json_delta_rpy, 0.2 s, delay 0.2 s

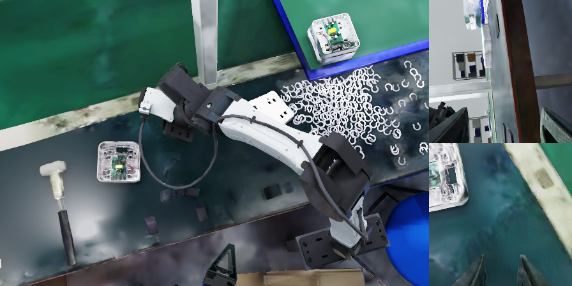R 369 17 102, 26 46 -85, 88 -47 1, 26. L 48 -42 22, 80 -58 -17, -13 11 -99, 56. Camera 56 -10 1047, 24 -7 -97, -27 -96 0

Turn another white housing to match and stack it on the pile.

{"right": {"position": {"x": -0.1, "y": 32.7, "z": -4.4}, "rotation": {"roll": 0.2, "pitch": 0.1, "yaw": 2.6}}}
